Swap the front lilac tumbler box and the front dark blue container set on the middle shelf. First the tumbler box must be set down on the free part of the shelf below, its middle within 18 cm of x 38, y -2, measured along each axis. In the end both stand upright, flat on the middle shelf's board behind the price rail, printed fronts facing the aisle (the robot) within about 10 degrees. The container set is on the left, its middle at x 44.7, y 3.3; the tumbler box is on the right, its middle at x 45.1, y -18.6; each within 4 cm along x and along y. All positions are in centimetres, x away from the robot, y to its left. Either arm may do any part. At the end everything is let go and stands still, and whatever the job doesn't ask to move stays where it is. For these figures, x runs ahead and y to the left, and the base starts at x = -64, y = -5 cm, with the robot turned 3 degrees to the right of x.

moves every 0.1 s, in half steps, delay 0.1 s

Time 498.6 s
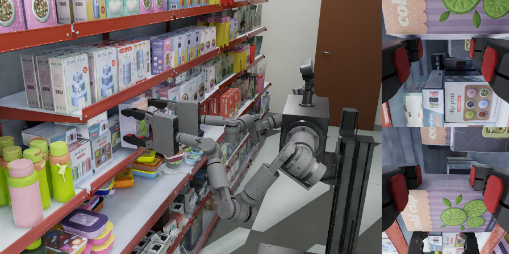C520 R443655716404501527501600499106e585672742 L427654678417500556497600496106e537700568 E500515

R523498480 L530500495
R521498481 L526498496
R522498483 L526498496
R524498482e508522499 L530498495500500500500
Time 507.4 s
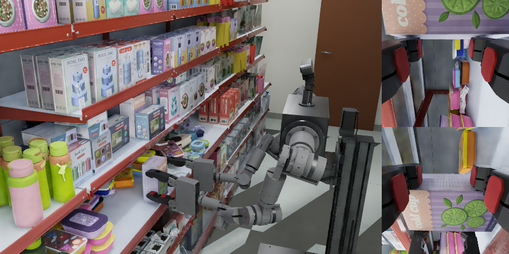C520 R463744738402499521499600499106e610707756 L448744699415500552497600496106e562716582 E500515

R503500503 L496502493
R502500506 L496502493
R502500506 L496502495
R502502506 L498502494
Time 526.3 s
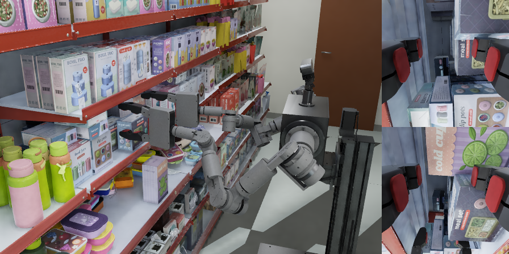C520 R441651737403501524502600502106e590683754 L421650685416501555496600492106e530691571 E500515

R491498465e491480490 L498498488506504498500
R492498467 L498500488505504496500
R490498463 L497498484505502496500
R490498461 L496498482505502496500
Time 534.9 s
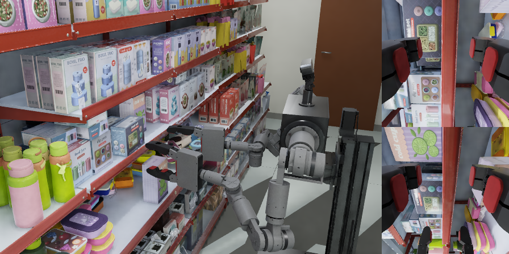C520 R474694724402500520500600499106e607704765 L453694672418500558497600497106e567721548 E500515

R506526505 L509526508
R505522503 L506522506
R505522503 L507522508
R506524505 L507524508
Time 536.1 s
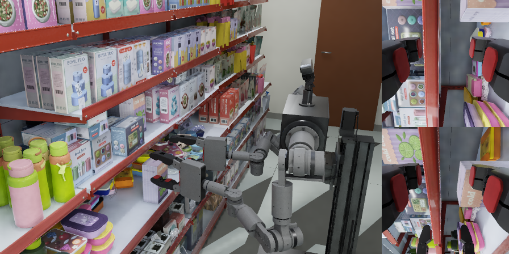C520 R477709727402500520500600499106e613708767 L457709677419500558497600497106e576724551 E500515

R502528506500498500500 L505524509
R501522504 L504520507
R504522505 L502522508
R504524505 L503524510
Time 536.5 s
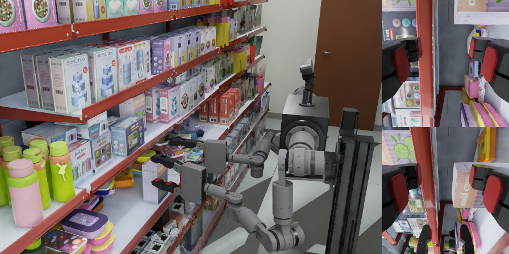C520 R477714728402500519500600498106e615709769 L458715679419500558497600497106e578725553 E500515

R502526506 L506526511
R501522504 L505520509
R501522504 L502520508
R501526504 L503524510
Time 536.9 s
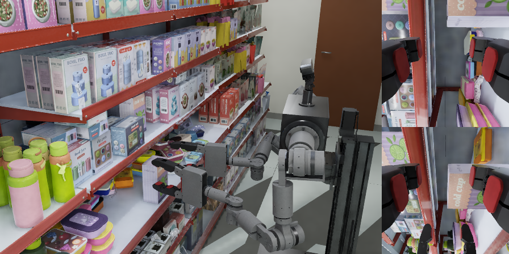C520 R478719729402500519500600499106e616710769 L459720680419500558498600497106e578725554 E500515

R504526505 L504524511
R503522503 L502520508
R501522504 L502520508
R501524504 L503524510
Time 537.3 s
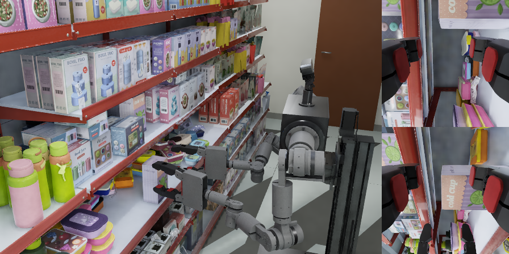C520 R478724730402500519500600499106e617710769 L459725682419500558498600497106e577725555 E500515

R503526503 L506524511
R501522504 L503520510
R501524504 L502520508
R502526506 L503522510
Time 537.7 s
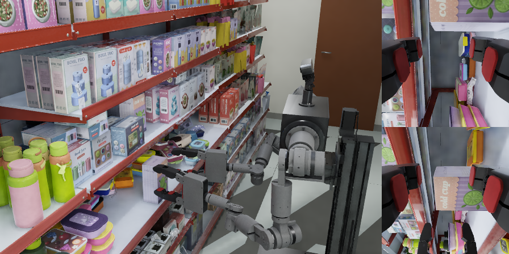C520 R479729732402500520500600499106e618711769 L460730684419500558498600497106e576724556 E500515

R504524505 L503524510
R503520503 L503520510
R501520504 L502516508
R501520502 L504516507
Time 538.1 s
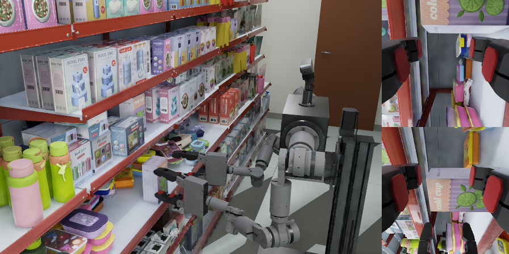C520 R479734733402500520500600499106e619712768 L460736686419500558498600497106e574724558 E500515

R501516502 L502516506
R501514502 L502514506
R501514502 L502512506
R503514501 L502510506
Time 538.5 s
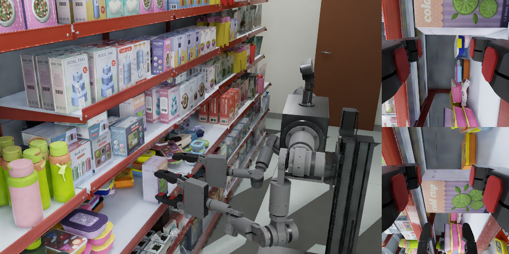C520 R479738734402500520500600499106e619712767 L461739687419500558498600497106e573724559 E500515

R502510499 L501506504
R500508500 L501506504
R500508500 L501508504
R500508500 L501508504
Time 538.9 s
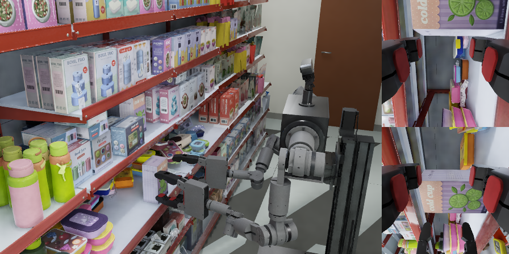C520 R479739734402500520500600499106e620712767 L461740687419500558498600497106e573724560 E500515

R501508502 L501508504
R501508502 L503506503
R502508499 L501506504
R500508500 L501506504
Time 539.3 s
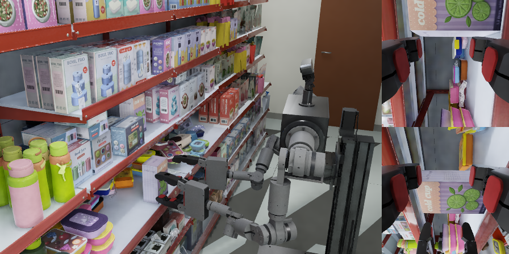C520 R480741735402500520500600499106e620713767 L461742688419500558498600497106e572723561 E500515

R500508500 L501506502500502500500
R501508502 L501506504
R502508499 L501506502e509502508
R502508499 L501508504e511504509
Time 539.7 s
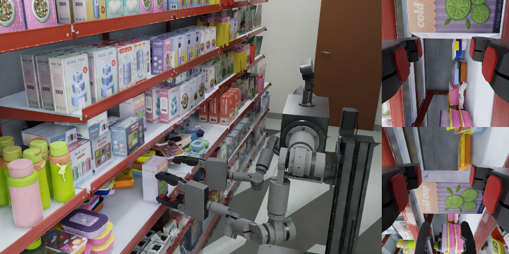C520 R480743735402500520500600499106e620713766 L462743689419500559497600497106e571723562 E500515

R500508500 L501508504
R500506500 L501504504
L501502502
hold
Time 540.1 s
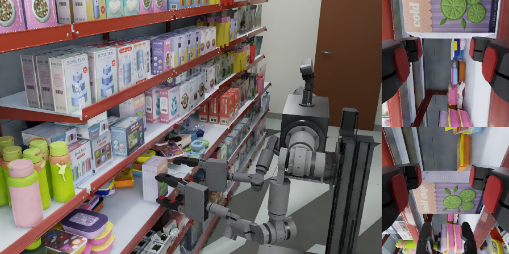C520 R480744735402500520500600499106e620713765 L462745689419500559498600497106e572723563 E500515

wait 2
R490502501 L492498507
R480504504 L481498514
R477506505 L478498517501502502500
R475504506 L478498515
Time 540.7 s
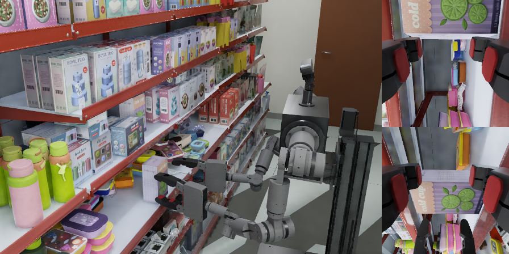C520 R478745735402500519500600499106e619713765 L459745691419500559498600497106e570723565 E500515

R474500510 L474496510
R476498510 L476498510
R476500510 L476498510
R476502510 L474498510
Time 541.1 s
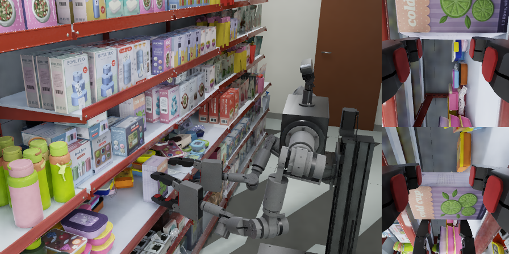C520 R472745737402500519500600499106e616711763 L454745694420499560497600497106e565720568 E500515

R476500510 L476498510
R475500508 L476500510
R475500508 L475500512
R476500510 L476498512
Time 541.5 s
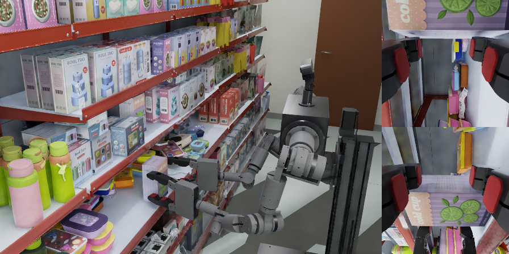C520 R467745739402500519500600499106e614710762 L449745696420500560497600497106e562718572 E500515

R484500497 L492496513
R494502481 L505498517
R497500478 L510498520
R497500478 L512500517
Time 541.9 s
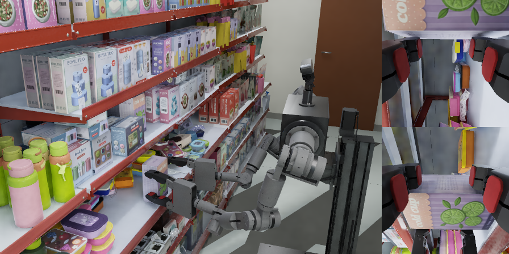C520 R464745738402500520500600499106e612709759 L447744698419499559497600497106e560717575 E500515

R496502480 L512500517
R495500478 L512500517
R497486484 L508488512
R499476490 L504476507
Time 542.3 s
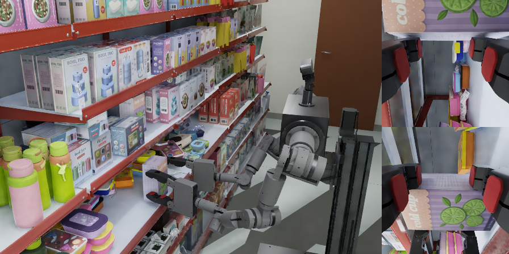C520 R463745738402500522500600499106e612709757 L448744699418500558497600496106e561717577 E500515

R499472490 L504474505
R499478490 L504480507
R501480489 L504480507
R501474489 L506474506
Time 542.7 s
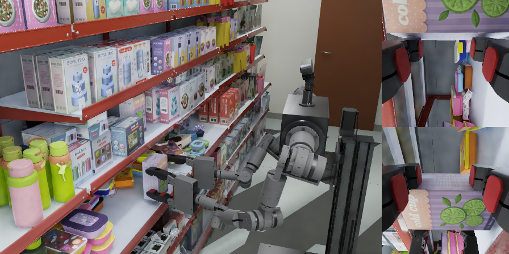C520 R464741738402501522500600499106e611708759 L448740700418500558497600496106e563718576 E500515

R499470490 L506472505e498502486
R499480490 L504482505e494500489
R500492492 L504494505
R499498490 L506498506
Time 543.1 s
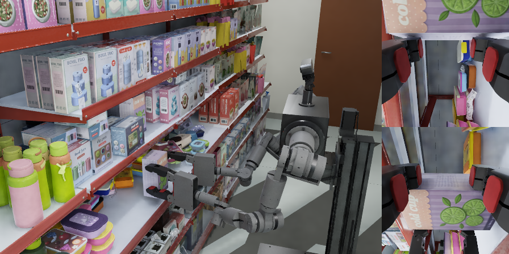C520 R464736738402501522501600499106e611708762 L448735699418500557497600496106e563718574 E500515

R501500489 L504500507
R501500489 L504500507
R499498490 L504498507
R500498492 L504498507
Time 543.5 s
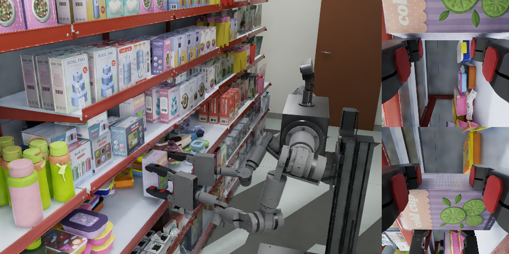C520 R464736738402501522501600499106e611708762 L448735699418500558497600496106e563718574 E500515

R501500489 L506500506
R499500490 L506498506
R499498490 L504498507
R501498489 L504500507
R500500487 L504500507
R499498490 L506498506
R499498490 L506498506
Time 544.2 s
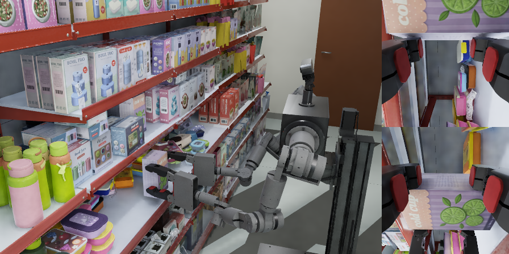C520 R464736738402501522501600499106e611708762 L448735699418500558497600496106e563718574 E500515

R499498490 L504498507
R499498490 L504498507
R501500489 L504500505
R510496486 L515494502
R519492481 L527492500
R523490480 L531492499
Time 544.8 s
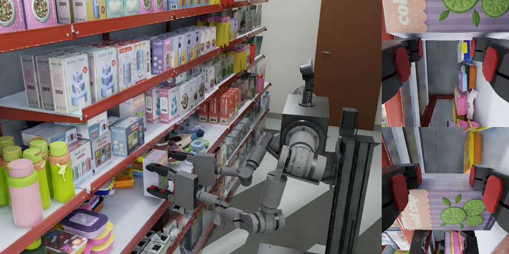C520 R465735737402501522500600499106e612708763 L449734699418499557497600496106e564719573 E500515

R522490483 L527494498
R519484486 L523490501
R519480486 L525482505
R517478488 L525480505
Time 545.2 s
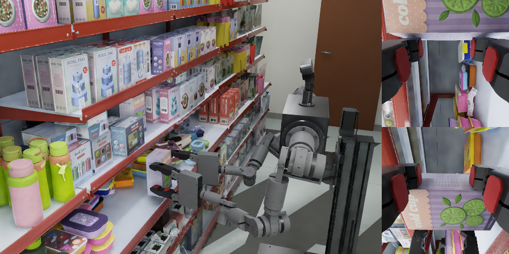C520 R469733736402501522501600499106e614709765 L454732698418500557497600496106e569721571 E500515

R515482489 L520484504
R510480493 L516482510
R507474496 L512476513
R505472496 L512474513
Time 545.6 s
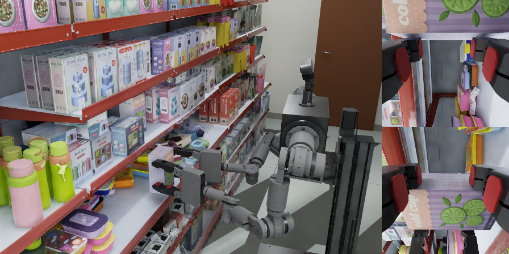C520 R472729736402501522501600499106e615709768 L457728698418500557497600496106e572723570 E500515

R505476496 L512476513
R503476497 L511478513e495500506
R502474499 L509476514e493498504
R502472499 L507472515
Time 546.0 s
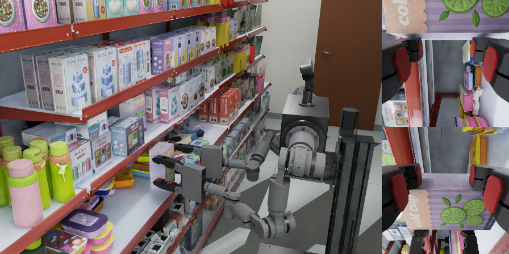C520 R473724737402501522501600499106e615709771 L458723699418500557497600496106e574723571 E500515

R503476497 L509476514
R504476499 L509478514
R502474499 L509476514
R502472499 L509472516
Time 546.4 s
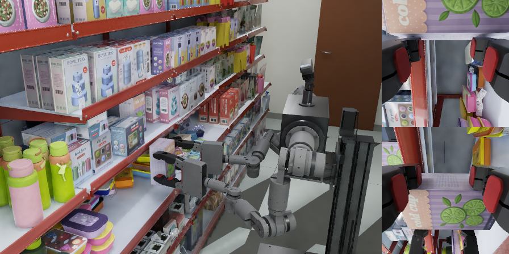C520 R474719739402501522501600499106e615708774 L458718700418500557497600496106e574723573 E500515

R503474497 L509476514
R504476499 L509476514e489496506
R502474499 L509476514e485496507
R502472499 L509474514
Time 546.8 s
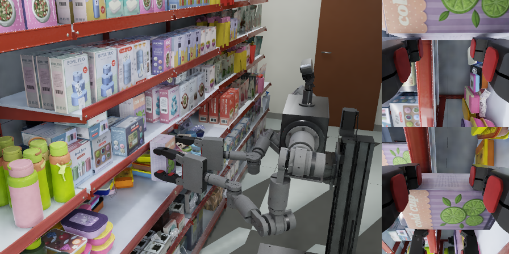C520 R475713740402501522501600499106e615707776 L459712702418500557497600496106e575723575 E500515

R504476499 L509476514
R504474499 L509476514
R502472499 L509474514
R502472499 L508472512
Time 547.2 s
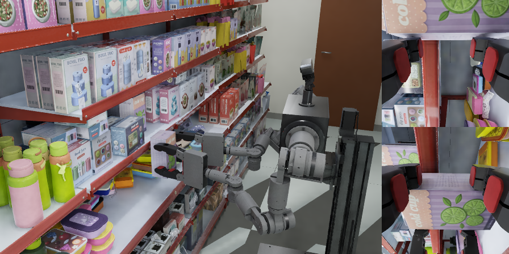C520 R475708742402501522501600499106e615706778 L460707703418500557497600496106e574722577 E500515

R504476499 L508476512
R504476499 L509476514
R502474499 L509472514e487494511
R503472501 L509472514e485494511
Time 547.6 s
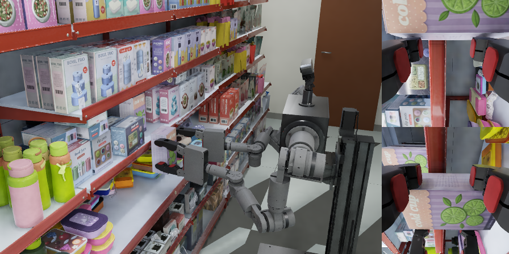C520 R476702743402501522501600499106e615705780 L460702705418500557497600496106e574722579 E500515

R504474501 L508476512
R504476499 L508476512
R502474499 L508472512
R503472501 L508472512
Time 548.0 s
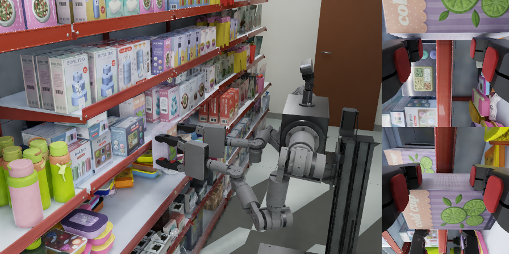C520 R477697745402501522501600499106e615703782 L461697706418500558497600496106e572721581 E500515

R503474501 L509474514
R503474501 L509474514
R503474501 L506472513
R504474501 L506474513
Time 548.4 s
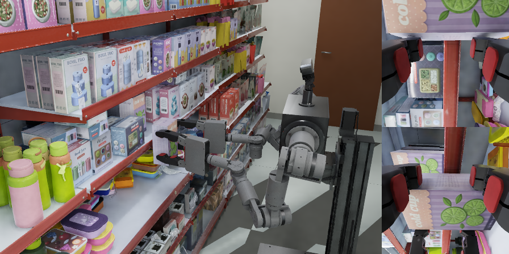C520 R477691746402501521501600499106e614702784 L462691708418500558497600496106e571720584 E500515

R504474501 L508474512
R502474499 L508474512e483490514
R503474501 L508474512e481488514
R503474501 L506472513
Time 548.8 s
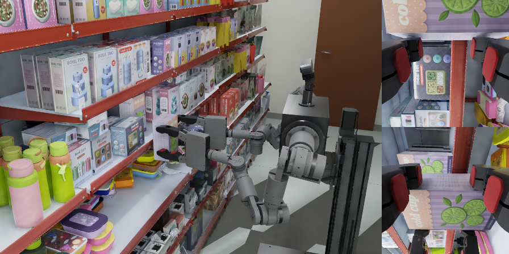C520 R478686748402501521501600499106e613701785 L463686709418500558497600497106e570718586 E500515

R503476501 L506474513
R503474501 L508474512
R503474501 L508474512
R503474503 L506472513
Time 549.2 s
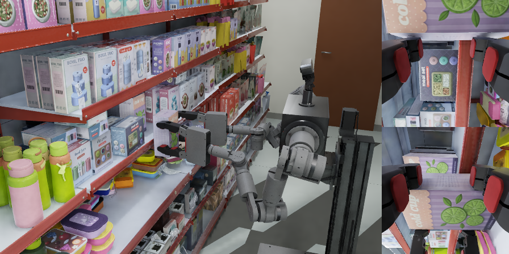C520 R479681749402501521501600499106e613699786 L463680711418500558497600497106e568716589 E500515

R503476501e505504503 L506474513e483486518
R503474501e504506499 L508474512e480484517
R503474501 L508474512
R503474501 L506474513
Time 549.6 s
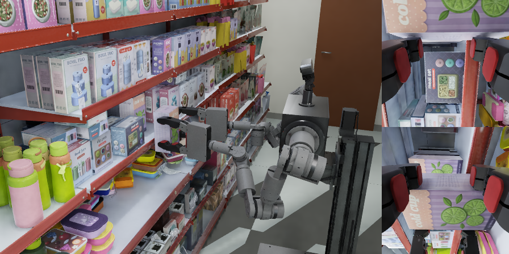C520 R479675751402501521501600499106e612699787 L464675713419500558497600497106e565714592 E500515

R504476501 L506474513500500500500
R504476501 L508474512
R503474501 L508474512e479482513
R503472501e501504497 L506474513e475480512
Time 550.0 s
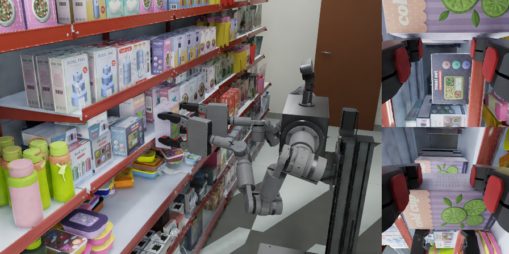C520 R480670753402501521501600499106e611698787 L465670714418500557497600496106e564711596 E500515

R503476501e503508497 L506476513
R503476501 L506476513
R503472501 L506474513
R503472501 L508472512
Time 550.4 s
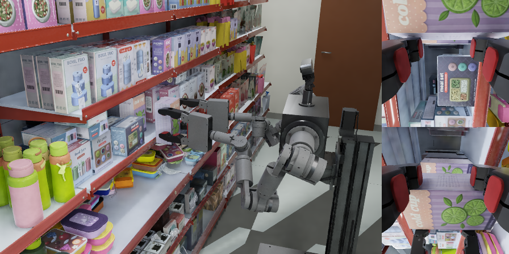C520 R481664755402501521501600500106e611697787 L465664716418500558497600497106e561708598 E500515

R503476501e501504497 L507476510e476480510
R497476503e501504496 L502478512e471476509
R493476504 L497476516
R493474504 L497476516
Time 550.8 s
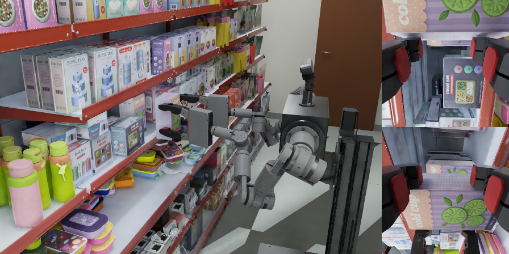C520 R481659757402501521501600500106e609696786 L465659718418500558497600497106e557704601 E500515

R492478502 L498478513
R487486504e501504497 L490486514e472476505
R478490505e503508495 L482490516e466474500
R477492505 L480490515
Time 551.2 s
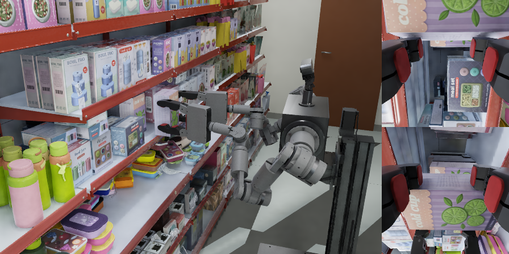C520 R478655759402501521501600499106e608695787 L463655720418500558497600497106e554700603 E500515

R480492502 L483492514
R478494503 L481496514
R476498503e503506497 L480498515e476480497
R474498504e505510494 L480498515e474478496
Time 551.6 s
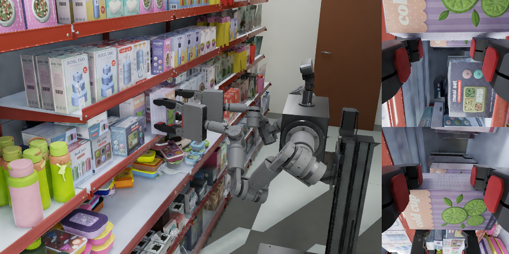C520 R474654761402501521501600499106e607694787 L458654722418500558497600497106e550697603 E500515

R478498503 L481500512
R478498503 L481500512
R476498503 L477498514
R474498504 L477498514
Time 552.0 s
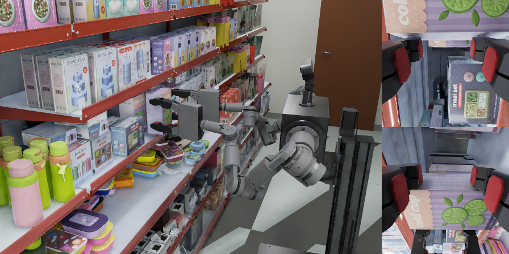C520 R469654763402501521501600500106e607694786 L453655725418500558497600497106e547693603 E500515

R476498503 L481498512e480480498
R478498503e500506494 L481498512e479478498
R476498503e499508492 L479498513
R473498502 L480498515
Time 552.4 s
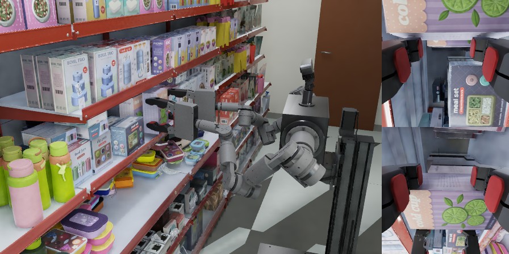C520 R463654765402501521501600499106e606694786 L448655727418500558497600497106e543690603 E500515

R476498503 L481498512
R478502503 L481500512
R476504503 L479504513
R474504504 L479506513e485480500
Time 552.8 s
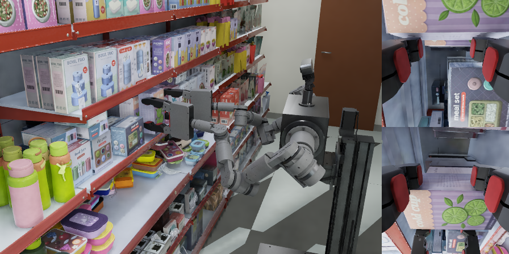C520 R458655767402501521501600499106e605693785 L443655728418500558497600496106e542687603 E500515

R479502500e501508491 L485502511e485480498
R491512499e509518489 L494512506
R496522495 L500522506
R498526494 L502522506
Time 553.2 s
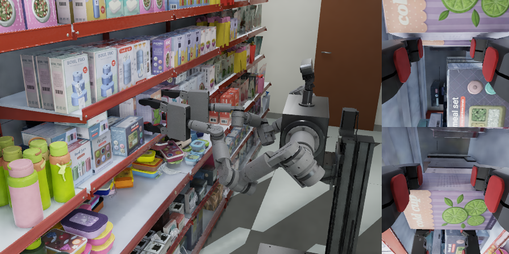C520 R455657768402501521501600499106e606694784 L439657730418500558497600496106e540685603 E500515

R499524496 L501522504
R499518496 L501518504
R500514494 L503514503
R500512494 L506512505
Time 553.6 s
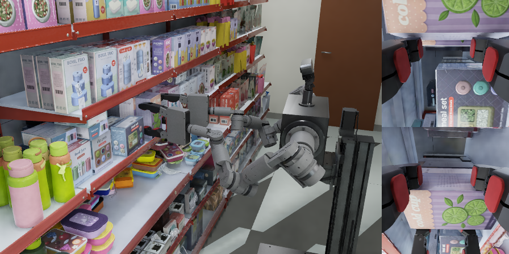C520 R455662768402501521501600499106e608697784 L439662730418500558497600496106e541687602 E500515

R498512494 L504512505
R501508502 L499506498
R502502508 L496504493
R502500506 L496502493
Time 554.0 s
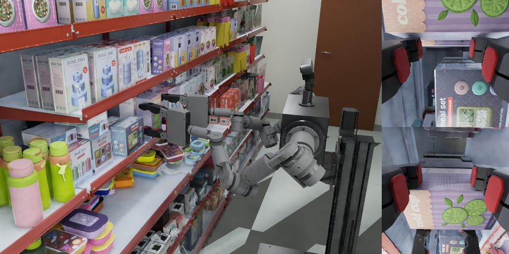C520 R455662769402500520500600499106e609697784 L439663730419499558496600497106e541688601 E500515

R502500508 L495502491
R501500508 L496502493
R501500508 L496500495
R501500508 L496500493
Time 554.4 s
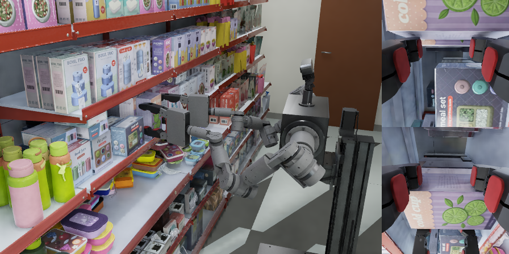C520 R455662769402500519500600499106e610697786 L439663729419499559497600497106e540688600 E500515

R501500508 L496500493
R501500508 L496500495
R501500508 L496502495
R502502508 L496502495
